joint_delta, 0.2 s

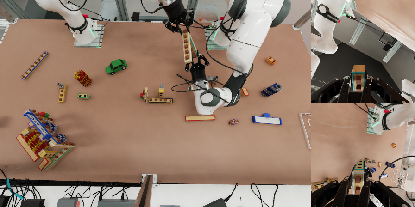R joints 44 13 25 -104 2 145 -116, 278 162 374, 8 50 -86, -4 87 50, 32. L joints -18 51 -1 -89 -40 45 -57, 296 241 236, -97 -14 17, 4 -87 -50, 32. Camera 839 24 935, -32 0 -95, -1 100 0

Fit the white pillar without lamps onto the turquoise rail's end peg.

R503506499495495512505469 L499494499496494496494468
